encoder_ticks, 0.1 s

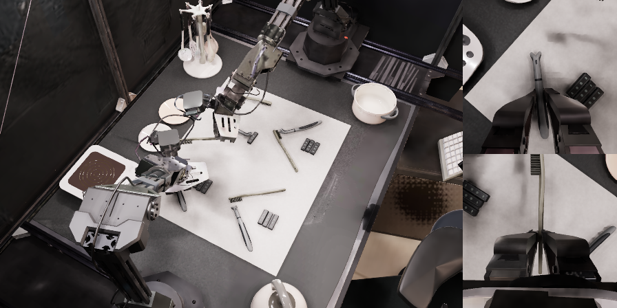R joints -6 25 -1 -18 58 59, 112 11 72, 26 14 -95, 55 -84 3, 3. L joints 19 0 49 20 23 -42, 142 168 25, 23 -25 -94, -74 -67 0, 8. Camera -244 589 989, 27 -49 -83, -88 -48 0
1975,2331,2033,1842,2707,2721,3,2263,2048,2605,2279,2306,1566,8

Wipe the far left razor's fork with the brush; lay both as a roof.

1975,2331,2033,1842,2707,2721,0,2262,2048,2604,2279,2306,1566,20
